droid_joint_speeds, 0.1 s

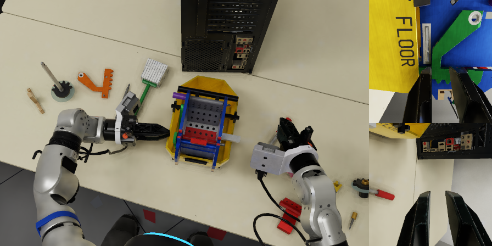R joints -39 -72 24 -13 -4 9 37, 381 -143 188, 76 42 -49, 49 11 86, 16. L joints -55 46 -35 52 -90 77 -65, 313 90 123, 24 -97 0, 1 1 100, 18. Camera 81 -28 942, 31 10 -95, 30 -96 0

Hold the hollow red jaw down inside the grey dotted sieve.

[0.00, 0.00, 0.00, 0.00, 0.00, 0.00, 0.00, 0.81, 0.00, 0.00, 0.00, 0.00, 0.00, 0.00, 0.00, 0.77]
